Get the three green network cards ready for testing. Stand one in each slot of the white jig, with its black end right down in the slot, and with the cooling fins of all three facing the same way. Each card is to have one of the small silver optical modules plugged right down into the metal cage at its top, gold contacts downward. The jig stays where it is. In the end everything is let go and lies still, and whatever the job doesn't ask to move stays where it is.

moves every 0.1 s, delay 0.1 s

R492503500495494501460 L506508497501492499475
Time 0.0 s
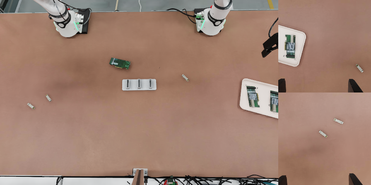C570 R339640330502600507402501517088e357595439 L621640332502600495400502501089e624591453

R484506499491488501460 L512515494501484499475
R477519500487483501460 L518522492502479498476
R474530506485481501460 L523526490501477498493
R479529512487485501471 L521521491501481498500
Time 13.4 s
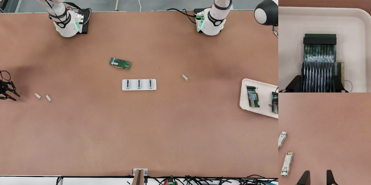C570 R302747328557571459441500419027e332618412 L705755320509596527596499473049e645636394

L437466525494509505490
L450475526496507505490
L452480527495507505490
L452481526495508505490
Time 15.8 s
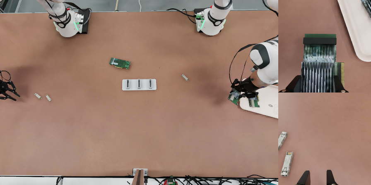C570 R302747328557571459441500419027e332618412 L634737328490599495579505438049e626600425

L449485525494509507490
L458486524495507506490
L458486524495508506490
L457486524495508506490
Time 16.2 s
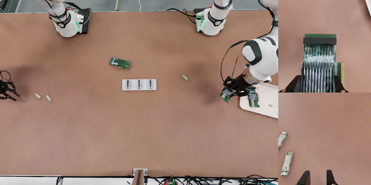C570 R302747328557571459441500419027e332618412 L620735330483598491573506432049e624598429

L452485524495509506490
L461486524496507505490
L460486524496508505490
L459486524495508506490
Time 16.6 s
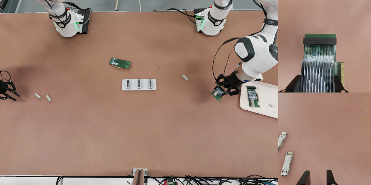C570 R302747328557571459441500419027e332618412 L608733332477597488568507427049e623597432

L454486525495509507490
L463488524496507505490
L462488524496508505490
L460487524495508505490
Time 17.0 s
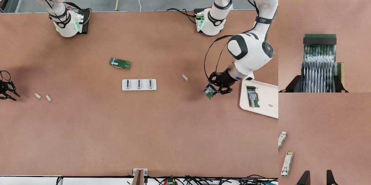C570 R302747328557571459441500419027e332618412 L596732333471595486563508423049e621596433

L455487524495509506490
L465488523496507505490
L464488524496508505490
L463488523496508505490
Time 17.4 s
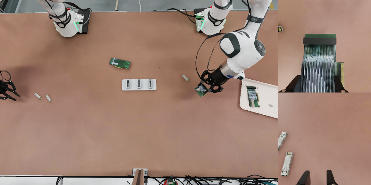C570 R302747328557571459441500419027e332618412 L583731335464592485557509418049e619596434

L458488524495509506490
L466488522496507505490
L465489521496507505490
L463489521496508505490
